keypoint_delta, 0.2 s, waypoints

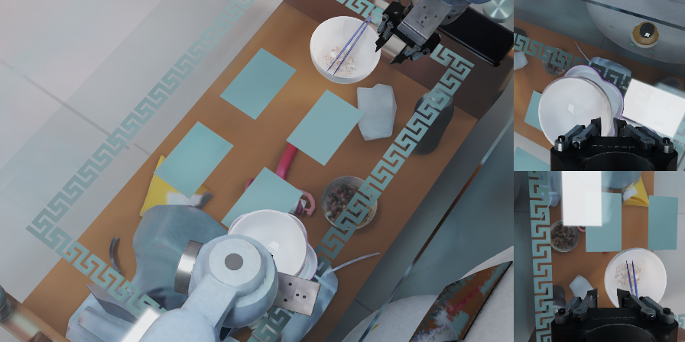R 206 1021 628, -20 97 14, -77 -25 58, 28. L -3 1050 265, 7 97 24, -28 25 -93, 19. Camera 1128, 0 92 39, 100 0 0

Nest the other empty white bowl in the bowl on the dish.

R500500500503501497496499502 L499501500498501496501498505
